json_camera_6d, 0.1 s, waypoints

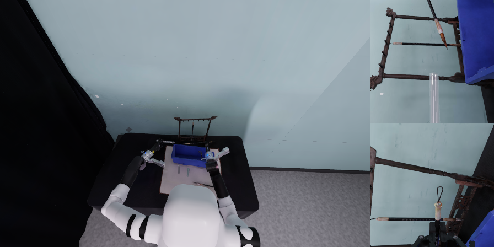R 166 153 1241, -3 -51 86, 22 84 50, 6. L -187 148 1271, 58 -55 60, -3 72 69, 15. Camera 1262, 2 -66 -75
{"right": {"position": [0.166, 0.153, 1.241], "rotation": [0.975, -0.203, -0.089, 0.220, 0.835, 0.504], "gripper": 0.006}, "left": {"position": [-0.187, 0.148, 1.271], "rotation": [0.816, 0.419, -0.400, -0.033, 0.723, 0.690], "gripper": 0.015}}

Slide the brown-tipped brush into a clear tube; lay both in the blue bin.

{"right": {"position": [0.163, 0.172, 1.239], "rotation": [0.997, -0.067, 0.028, 0.054, 0.941, 0.334], "gripper": 0.000}, "left": {"position": [-0.171, 0.153, 1.267], "rotation": [0.818, 0.413, -0.401, -0.031, 0.727, 0.686], "gripper": 0.000}}
